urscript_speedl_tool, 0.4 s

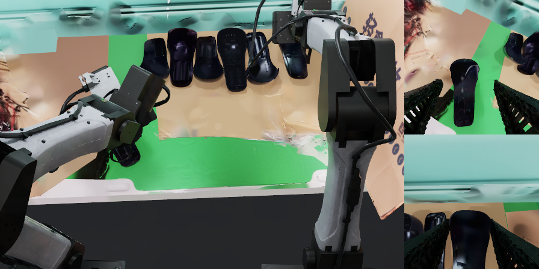R 203 866 790, -3 74 67, 100 1 3, 67. L -176 855 551, -28 74 61, 87 -7 48, 91. Camera 931, 0 86 51, 100 0 0

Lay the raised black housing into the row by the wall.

speedl(in_tool([-0.001, -0.001, 0.001, 0.00, 0.00, 0.00]), a=5) # right
rq_move(120) # right
speedl(in_tool([0.000, 0.000, 0.001, 0.00, 0.00, 0.00]), a=5) # left
rq_move(7) # left
